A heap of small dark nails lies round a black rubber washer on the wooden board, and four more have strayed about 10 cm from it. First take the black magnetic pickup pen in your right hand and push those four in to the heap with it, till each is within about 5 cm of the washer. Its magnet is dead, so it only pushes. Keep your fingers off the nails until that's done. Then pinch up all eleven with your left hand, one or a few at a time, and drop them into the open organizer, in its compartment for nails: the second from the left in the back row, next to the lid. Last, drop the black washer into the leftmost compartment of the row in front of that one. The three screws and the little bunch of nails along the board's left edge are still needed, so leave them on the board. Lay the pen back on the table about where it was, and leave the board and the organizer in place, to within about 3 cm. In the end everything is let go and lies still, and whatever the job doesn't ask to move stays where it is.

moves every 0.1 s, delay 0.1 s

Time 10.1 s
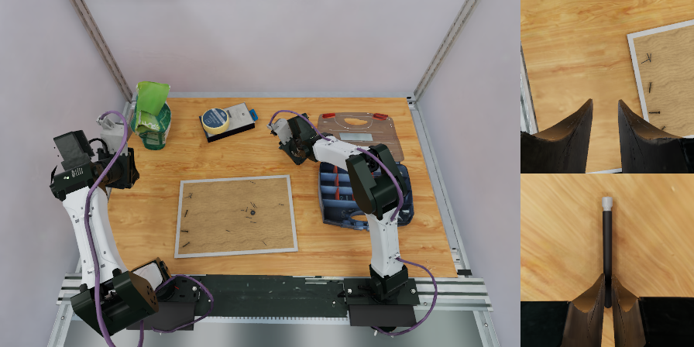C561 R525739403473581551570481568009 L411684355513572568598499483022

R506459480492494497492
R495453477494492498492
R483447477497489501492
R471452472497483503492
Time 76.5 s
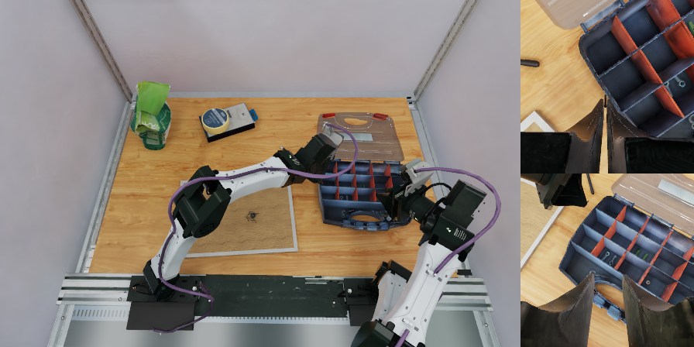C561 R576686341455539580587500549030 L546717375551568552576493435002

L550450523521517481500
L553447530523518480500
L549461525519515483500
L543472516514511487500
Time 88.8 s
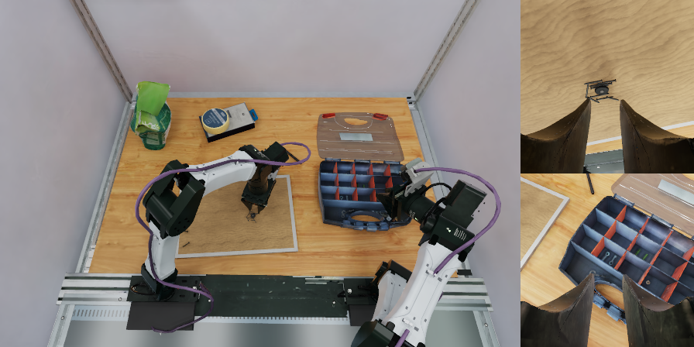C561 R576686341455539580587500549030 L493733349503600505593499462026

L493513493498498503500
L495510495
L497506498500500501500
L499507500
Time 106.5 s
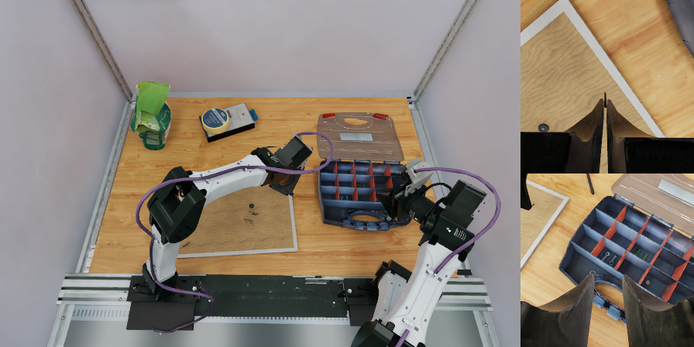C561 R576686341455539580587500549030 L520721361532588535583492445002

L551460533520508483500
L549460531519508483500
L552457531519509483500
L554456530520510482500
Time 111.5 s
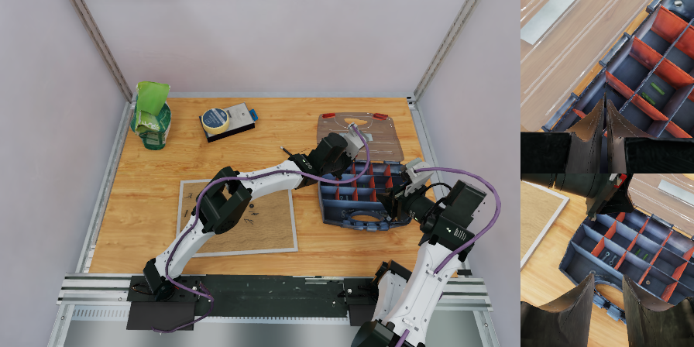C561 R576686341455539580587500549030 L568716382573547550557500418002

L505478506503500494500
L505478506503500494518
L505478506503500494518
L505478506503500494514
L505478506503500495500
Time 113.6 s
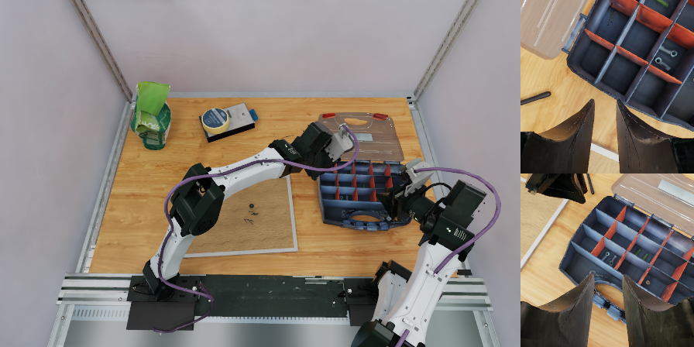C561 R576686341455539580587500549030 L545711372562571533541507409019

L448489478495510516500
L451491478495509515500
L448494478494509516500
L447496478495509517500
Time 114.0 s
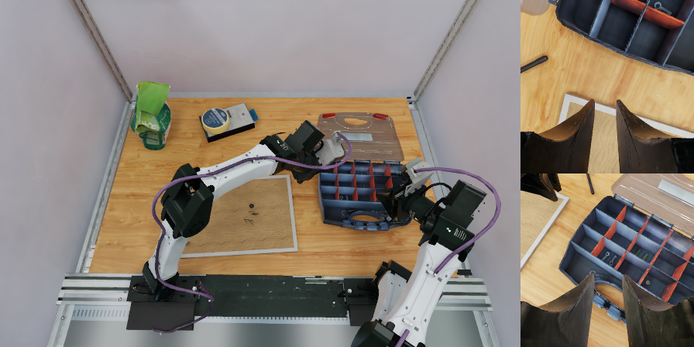C561 R576686341455539580587500549030 L534711367553581524531508405019

L450496479495508515500
L447499479495508517500
L446500480496508518500
L450499484497507516500
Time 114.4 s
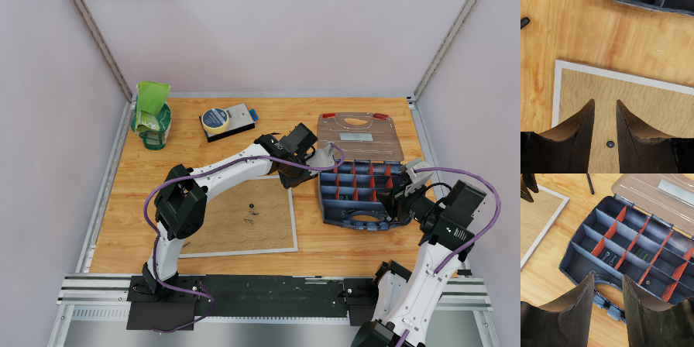C561 R576686341455539580587500549030 L523714361542589516521507403019

L448502482497508517500
L446502482497509518500
L449501483497508517500
L448502482497509517500
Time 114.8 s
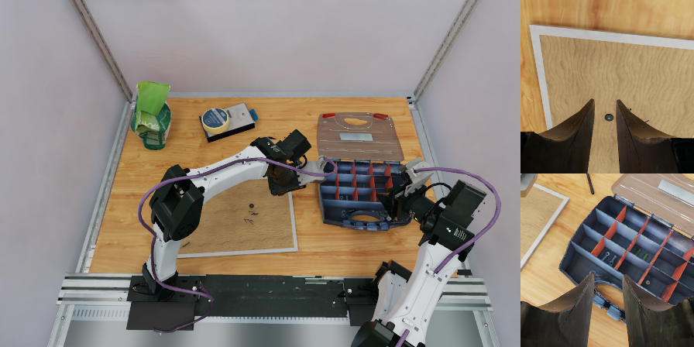C561 R576686341455539580587500549030 L512719356530595509511506401019

L447503481496509518500
L450501482497508517500
L451502479497510518500
L453502477497511518500
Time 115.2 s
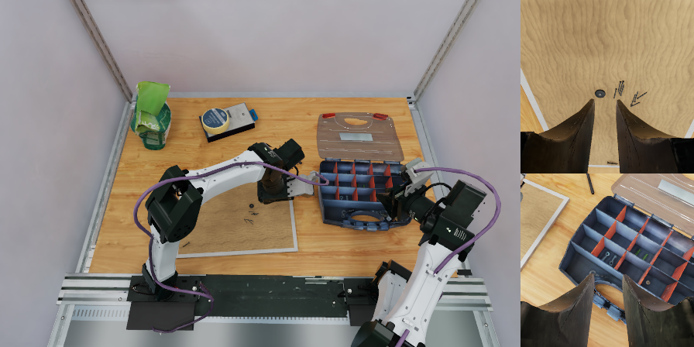C561 R576686341455539580587500549030 L501723351516599503501503400019

L460499479497510515500
L469504486498508513500
L479507493499506510500
L484510495500505508500
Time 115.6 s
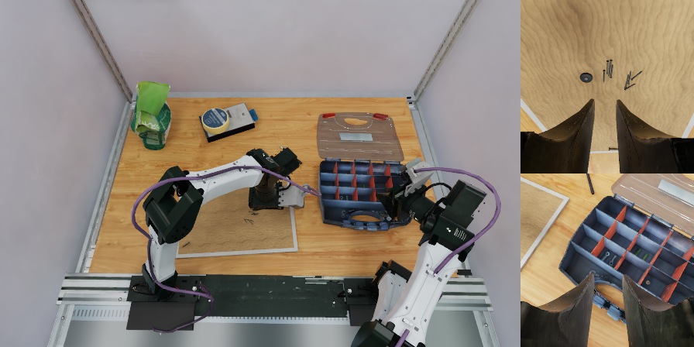C561 R576686341455539580587500549030 L493727347505600499493500400019

L487512497500504508500
L489513498500503507500
L490513499499503507500
L490509498499502506500
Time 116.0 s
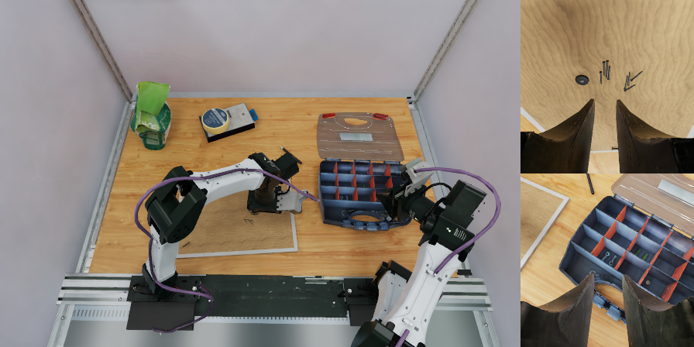C561 R576686341455539580587500549030 L492731347501600500489500401019

L493505498499501504500
L495502497499501502500
L498502497499501501500
L499502496499501500500
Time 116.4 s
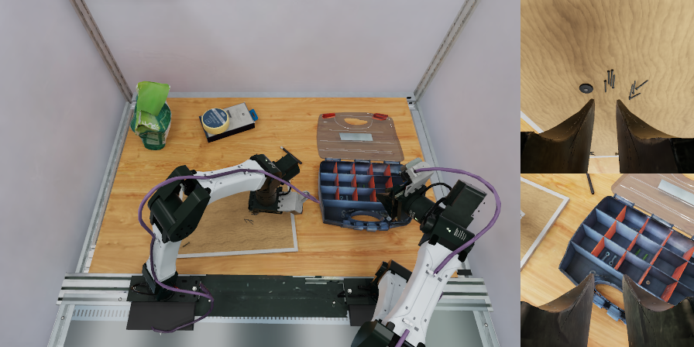C561 R576686341455539580587500549030 L492732348502600501488501401019

L498502495
L496501494
L494500494497500502500
L493500493497500502500
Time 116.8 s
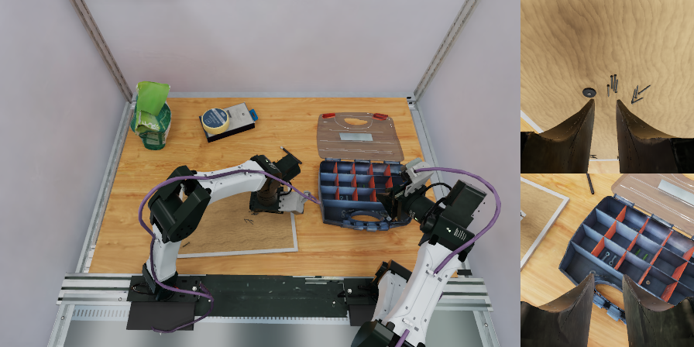C561 R576686341455539580587500549030 L494733348503600502487502401019

L493500493497500502500
L493500493496500502500
L493500493496500503500
L492499493496500503500
L492499493497500503500
L493499493497500502500
L493499494497500502500
L493499493497500503500
L492499493497500503500
L492499493497500503500
L492499493497500503500
L492499493497500503500
L492499493497500503500
L493499494497500502500
L494499494497500502500
L494499495497500502500
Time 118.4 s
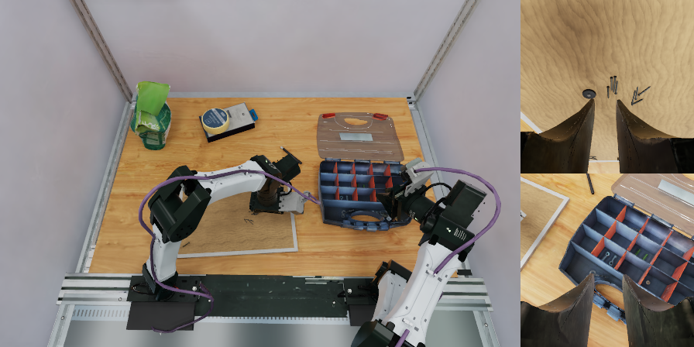C561 R576686341455539580587500549030 L494733348504600501487502401019

L495499496
L495499496
L496499496
L496499496
L496499497
L496499497
L496502496498498501500
L497505496498496501500
L498509496498496502500
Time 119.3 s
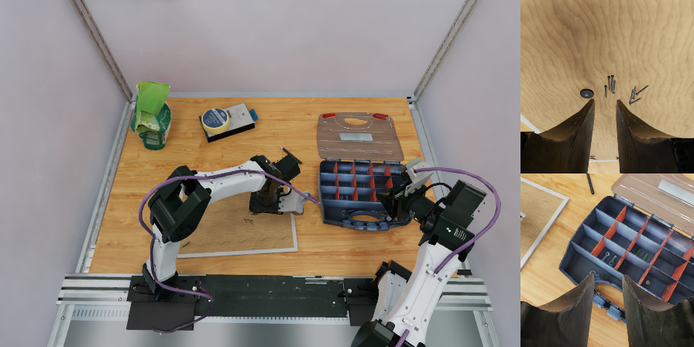C561 R576686341455539580587500549030 L493733347503600500487501401019

L500511497499496501500
L501510498499498501500
L501507499500501500500
L501506500
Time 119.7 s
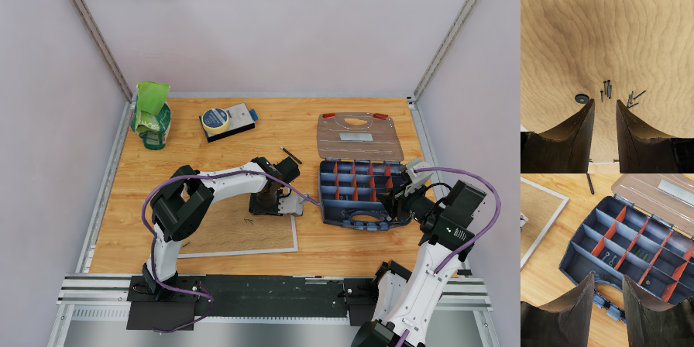C561 R576686341455539580587500549030 L493736347502600499488500401019

L501508500
L501510500
L501509500
L500509499
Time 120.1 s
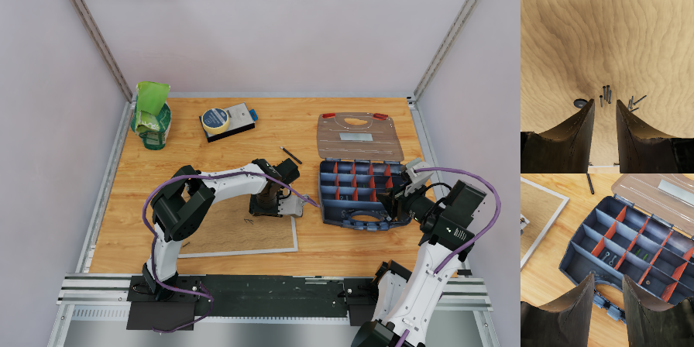C561 R576686341455539580587500549030 L493737347502600500488500401019

L498509498
L498507498
L499505499
L498505497
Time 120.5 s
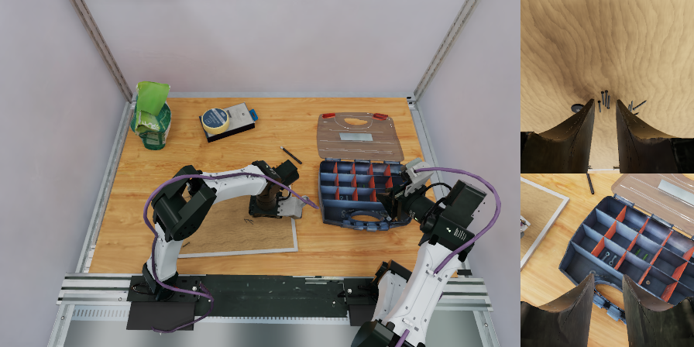C561 R576686341455539580587500549030 L492739346502600499488500401019

L498505497
L498505497
L498505497
L498505497
L498505497
L497505497
L497505497499500501495
L498505497499500501495
L498505498499500501492
L498505499499500500494
L498505500500500500494
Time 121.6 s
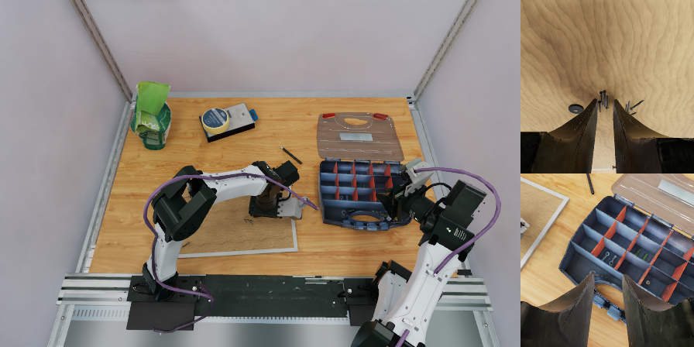C561 R576686341455539580587500549030 L492739345502600499487499401012

L498505501500500500495
L499505501500500500495
L499505501500500500495
L499505501500500500495
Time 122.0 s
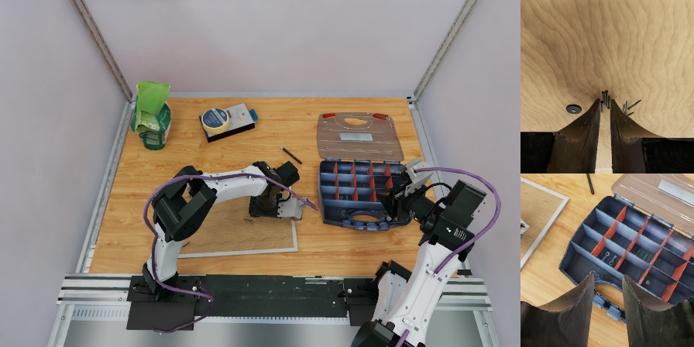C561 R576686341455539580587500549030 L492739345501600498487498401008

L500505501501500500506
L499505501
L499505501
L499505502
L499505502
L499505502
L499505502
L499505502
L499505502
L499505502500500500514
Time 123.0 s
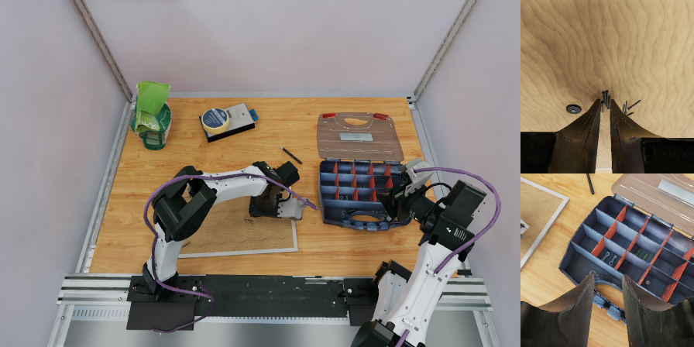C561 R576686341455539580587500549030 L492739345501600498487498401008

L499505502500500500507
L499505501500500500505
L500505498
L499505498
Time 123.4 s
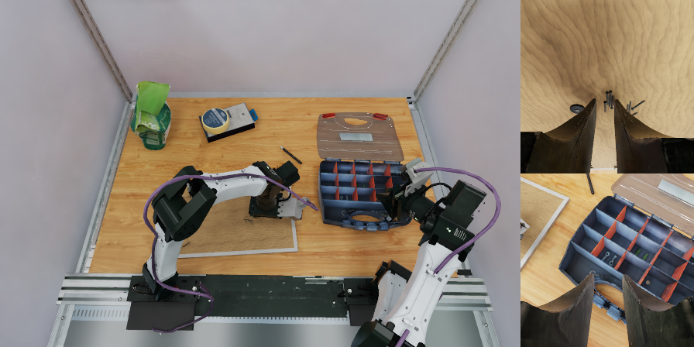C561 R576686341455539580587500549030 L492739346501600500486500401015

L499505498
L499505498
L494489495498499502500
L490473492496499503500
L490464492497499503500
L492456494498499502500
L500465499500499499507
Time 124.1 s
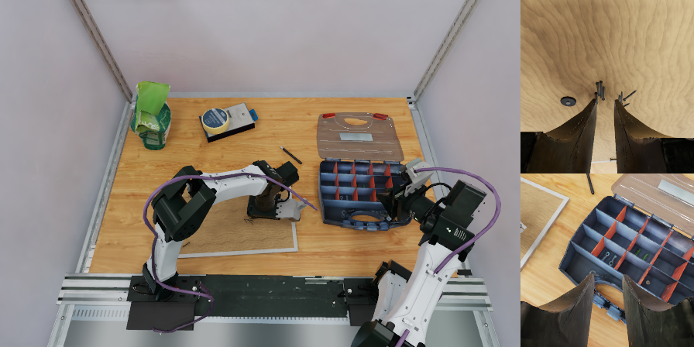C561 R576686341455539580587500549030 L490736344498600496486496401015

L502478502501498498507
L502491502500498499505
L502496501
L504498503501498498500
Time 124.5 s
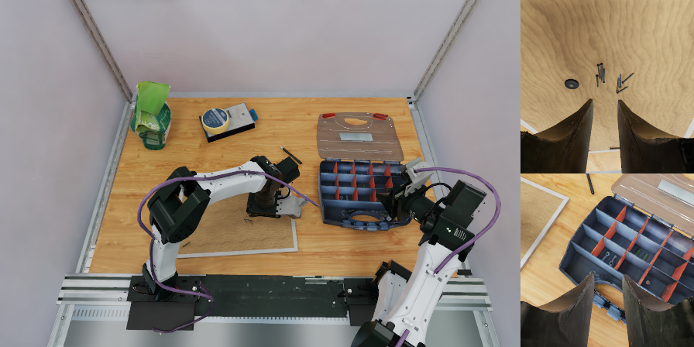C561 R576686341455539580587500549030 L490732344498600497486497401021

L506500504501499497500
L507502506502499496500
L508503507502499496500
L507503505502499497500
L504503503
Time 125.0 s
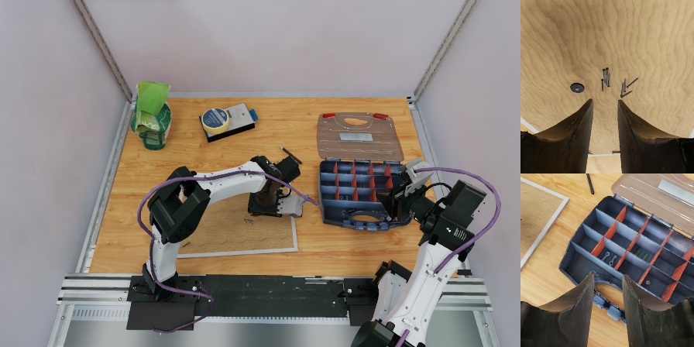C561 R576686341455539580587500549030 L492732345501600499486499401021

L502502501
L500502501
L500502500
L499502500
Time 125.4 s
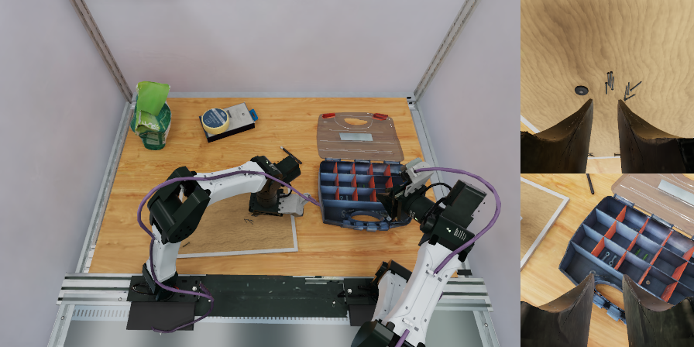C561 R576686341455539580587500549030 L493732346502600500486500401021

L499502500
L499502500
L499502500
L499502500
L499502500
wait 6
L502503500500498500500
L503506500500496500500
L504509500500496500500
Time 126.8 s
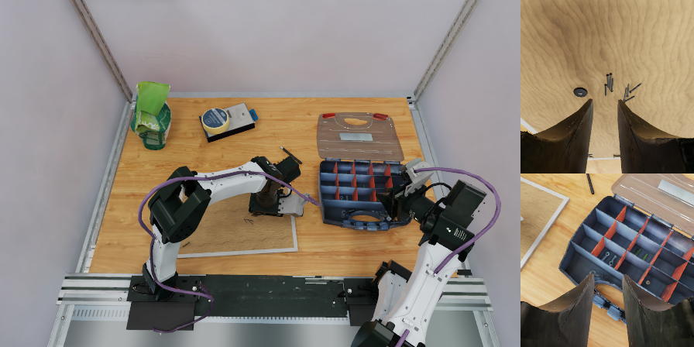C561 R576686341455539580587500549030 L493733346502600499487499401021

L504510501500497500500
L504506502500500499500
L503503503500503499500
L502504502500503499500
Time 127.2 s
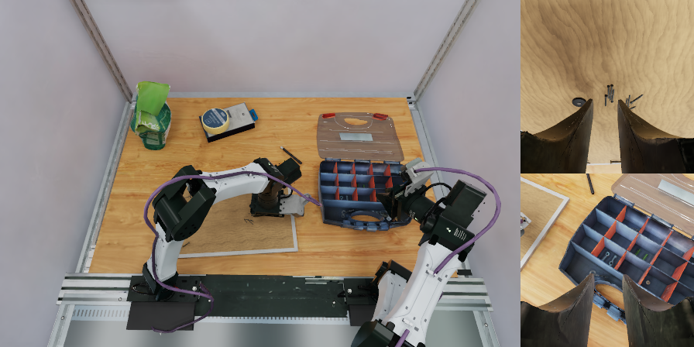C561 R576686341455539580587500549030 L494736346502600499490499401021

L501506502501503500500
L501509501501503500500
L500508501
L499506501
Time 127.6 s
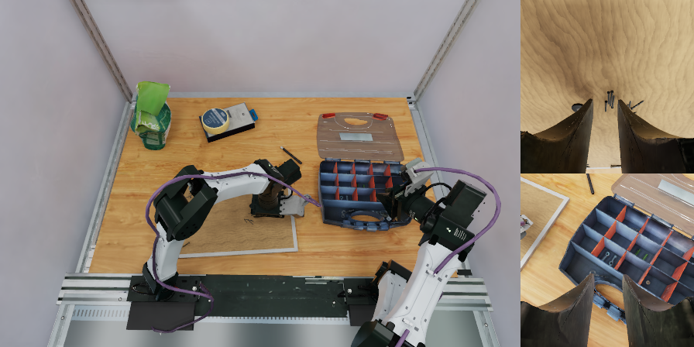C561 R576686341455539580587500549030 L494738346502600499490499401021

L498505500
L498505500
L497505499
L497504499
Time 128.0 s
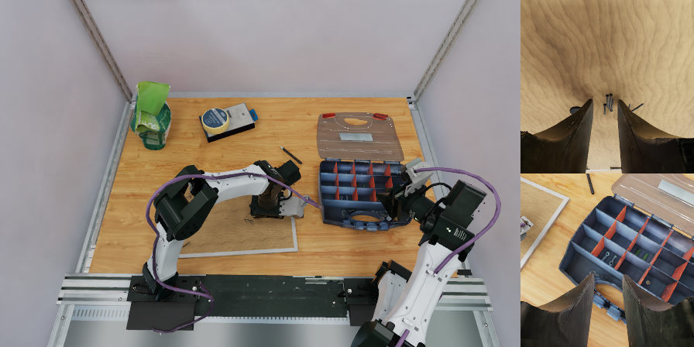C561 R576686341455539580587500549030 L494739346502600499490499401021

L497504499
L497505499
L497505499
L497505499
L497505499
L497504499
L497505499500503501495
L497505499500503501495
L497505499500503501492
L498504500500503500492
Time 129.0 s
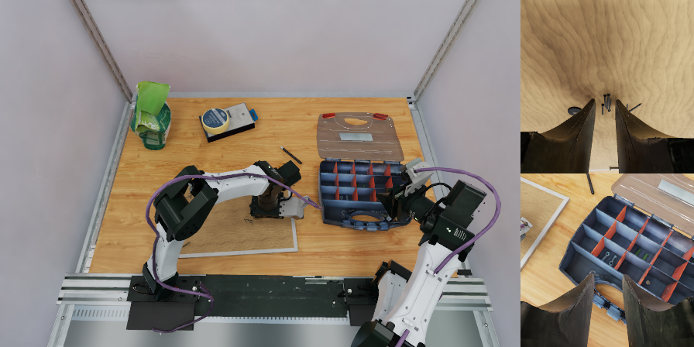C561 R576686341455539580587500549030 L494739345502600498489498401017

L498504500501503500493
L498504501501502500495
L499504502501502500495
L499504502501502500495
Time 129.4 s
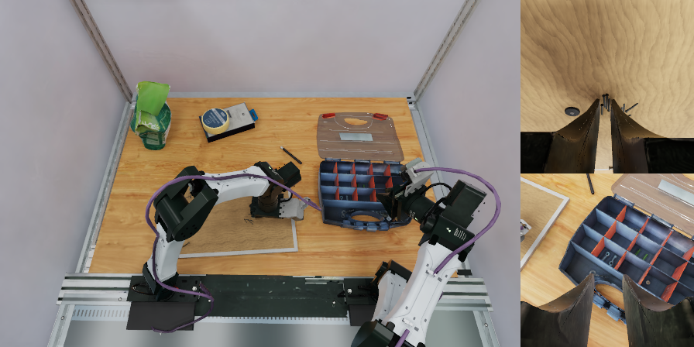C561 R576686341455539580587500549030 L493739344501600498488498401008

L499504502501502500495
L499504503501502500495
L499504503501502500495
L499504503501502500506
L499504503
L499504503
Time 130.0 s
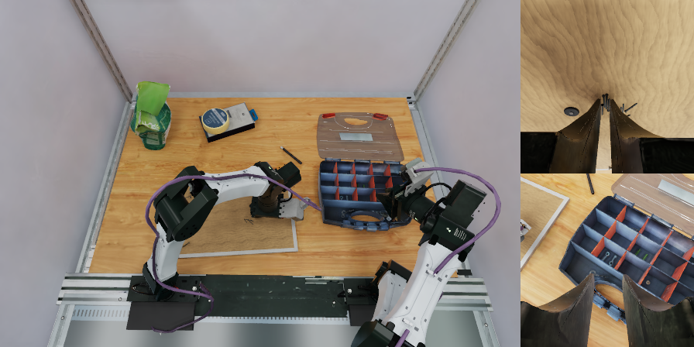C561 R576686341455539580587500549030 L493739344501600498488498401007

L499504503
L499504503
L499504503
L499504503
L499504503
L499502503
L499499503
L499497503
L499495503
L499491503
L500488504
L501483504
L501479504
L501479504
L502480505502502499500
L503482506503502498500
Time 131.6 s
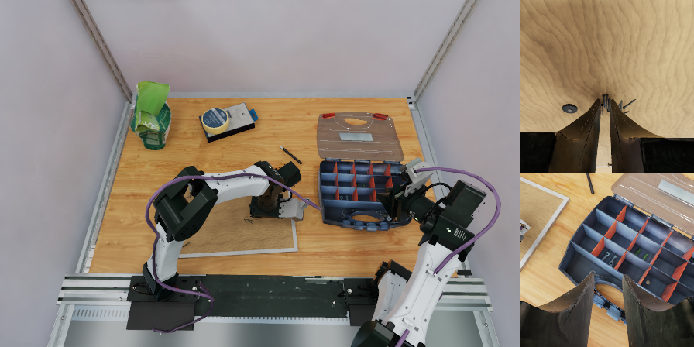C561 R576686341455539580587500549030 L493738344500600497488497401007

L503483506503502498500
L503483506503502498500
L503483506503502498500
L503483506503502498500
L503483506503502498500
L503483506503502498500
L503484506503502498500
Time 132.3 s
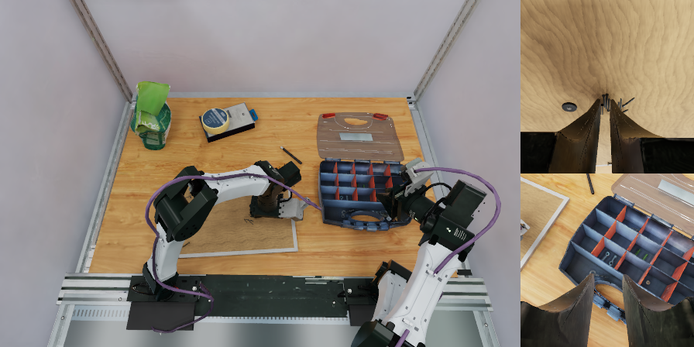C561 R576686341455539580587500549030 L493737344500600496488496401007

L503486505503501498500
L501491504
L499496502
L499498502
